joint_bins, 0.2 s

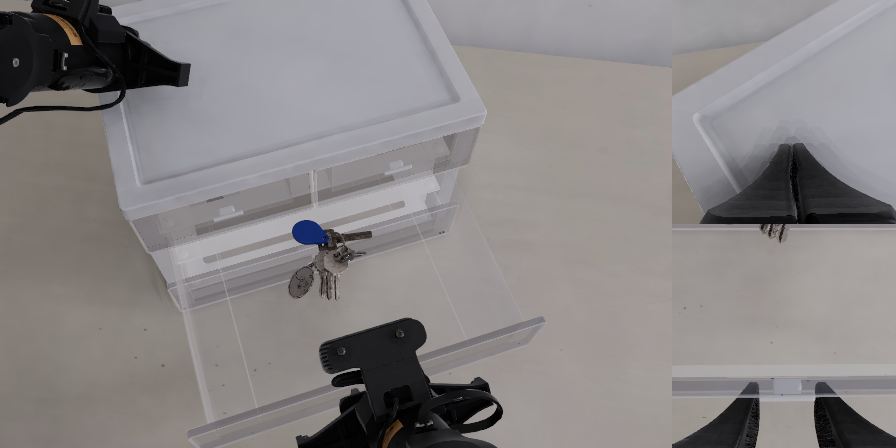R joints 81 84 -37 -46 33 83, 169 -45 113, 48 23 -85, 43 -90 0, 28. L joints -13 89 -68 -1 28 1, 433 225 243, 69 -11 -72, -16 -99 0, 0. Camera 17 -29 717, 47 7 -88, 14 -99 0

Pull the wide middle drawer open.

128 128 128 128 128 128 57 128 128 128 128 128 128 0
